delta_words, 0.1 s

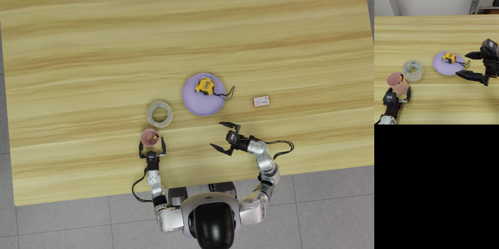R 115 1179 42, -84 43 33, -40 -6 -92, 83. L -153 1378 24, -7 13 99, -100 1 -7, 83. Camera 1412, 0 100 7, 100 0 0

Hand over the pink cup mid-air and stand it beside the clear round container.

R right 0 open 2 L up 8 away 3 tipaway 2 tipleft 1 open 1
